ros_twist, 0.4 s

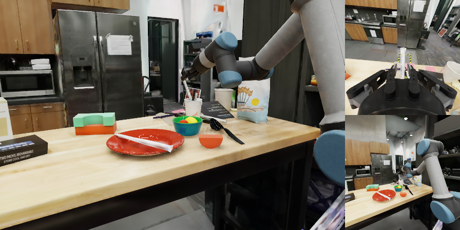R 746 -97 206, 85 -16 -50, -16 -99 4, 32. Camera -35 723 292, 71 -66 -23, -68 -73 -1

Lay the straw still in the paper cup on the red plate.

twist: {linear: {x: 0.047, y: -0.009, z: -0.032}, angular: {x: 0.00, y: 0.00, z: 0.00}}
gripper: {position: 0.032}
